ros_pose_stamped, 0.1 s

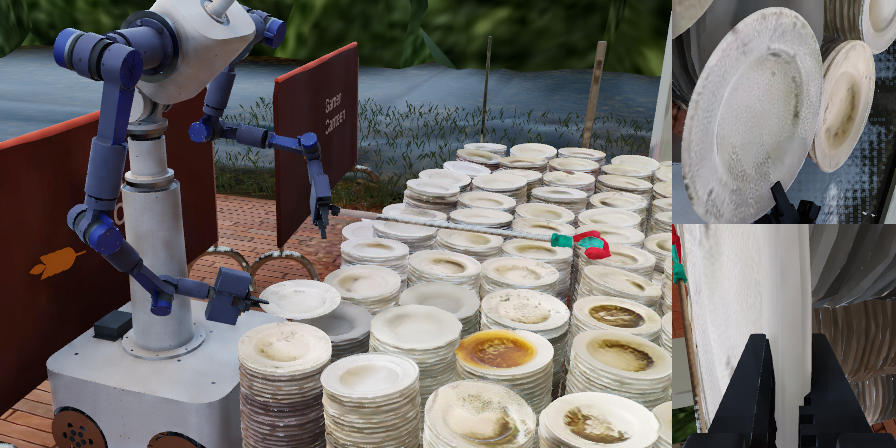R 186 -24 501, 76 55 -35, -29 -20 -94, 4. L 272 238 647, 40 -70 -59, 29 -51 81, 64. Camera 995 -1688 1411, -32 88 -34, 94 34 0
right_pose: {position: {x: 0.1858, y: -0.0240, z: 0.5014}, orientation: {x: -0.731, y: 0.376, z: -0.259, w: 0.507}}
right_gripper: {position: 0.0039}
left_pose: {position: {x: 0.2719, y: 0.2378, z: 0.6467}, orientation: {x: 0.861, y: 0.229, z: 0.116, w: 0.440}}
left_gripper: {position: 0.0641}

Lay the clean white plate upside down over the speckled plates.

right_pose: {position: {x: 0.1859, y: -0.0242, z: 0.5062}, orientation: {x: -0.728, y: 0.376, z: -0.262, w: 0.509}}
right_gripper: {position: 0.0000}
left_pose: {position: {x: 0.2719, y: 0.2379, z: 0.6467}, orientation: {x: 0.861, y: 0.229, z: 0.116, w: 0.440}}
left_gripper: {position: 0.0635}
